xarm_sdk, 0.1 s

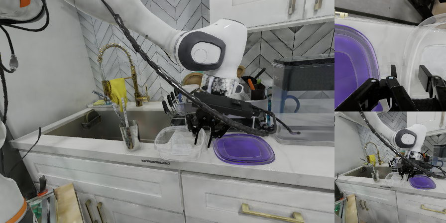R 529 -148 277, -16 19 -97, -64 73 25, 39. Camera 184 -480 557, 53 78 -33, 80 -59 -11
arm.set_servo_cartesian([528.6, -148.1, 277.0, 165.6, 0.4, -138.7])
arm.set_gripper_position(370)

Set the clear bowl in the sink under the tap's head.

arm.set_servo_cartesian([531.6, -148.6, 273.1, 165.6, -0.1, -138.7])
arm.set_gripper_position(0)
